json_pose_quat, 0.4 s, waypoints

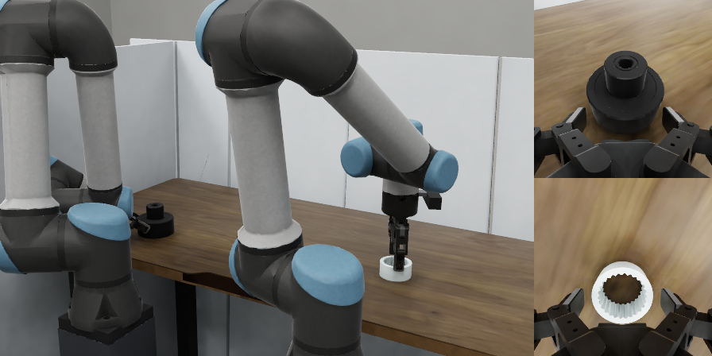R 368 -246 36, 0 0 -100, -91 -42 0, 85. L 287 394 30, 67 -43 -60, -55 -84 0, 85. Camera -924 -661 598, 84 48 -27, 49 -87 0
{"right": {"position": [0.368, -0.246, 0.036], "rotation": [0.000, -0.844, 0.537, 0.003], "gripper": 0.085}, "left": {"position": [0.287, 0.394, 0.030], "rotation": [0.127, 0.858, -0.255, 0.427], "gripper": 0.085}}

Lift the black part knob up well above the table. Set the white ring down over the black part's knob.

{"right": {"position": [0.368, -0.246, 0.024], "rotation": [-0.001, -0.844, 0.536, 0.000], "gripper": 0.075}, "left": {"position": [0.295, 0.387, 0.022], "rotation": [0.127, 0.858, -0.255, 0.429]}}
